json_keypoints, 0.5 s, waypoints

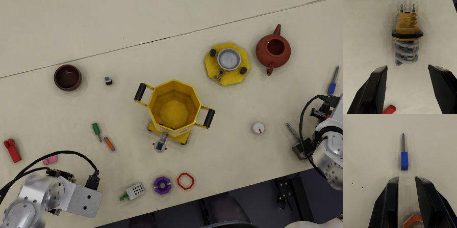R 249 -365 38, 68 -48 -55, -57 -82 1, 19. L 188 246 67, -1 1 -100, -86 51 1, 45. Camera 139 34 833, 21 -5 -98, -22 -97 0
{"right": {"points": [167.4, -307.8, 104.2, 260.3, -349.4, 37.9, 238.4, -381.3, 38.4]}, "left": {"points": [189.1, 244.3, 187.1, 160.5, 262.1, 67.5, 215.9, 228.9, 66.7]}}

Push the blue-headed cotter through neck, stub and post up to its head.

{"right": {"points": [197.7, -328.2, 77.1, 291.4, -368.8, 11.1, 268.9, -401.8, 11.6]}, "left": {"points": [189.2, 244.3, 187.2, 160.5, 262.2, 67.6, 216.0, 228.8, 66.8]}}
